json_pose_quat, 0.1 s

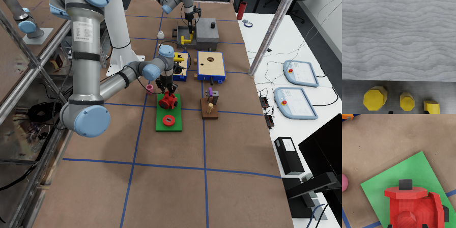R 355 -381 130, 1 0 -100, 92 -39 1, 42. L 506 394 97, 17 1 -99, 3 -100 0, 42. Camera 421 -1147 986, -3 58 -82, 100 6 1
{"right": {"position": [0.355, -0.381, 0.130], "rotation": [0.001, 0.835, 0.550, 0.004], "gripper": 0.042}, "left": {"position": [0.506, 0.394, 0.097], "rotation": [0.002, -0.996, -0.017, -0.086], "gripper": 0.042}}

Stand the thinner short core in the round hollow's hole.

{"left": {"position": [0.515, 0.394, 0.075]}}
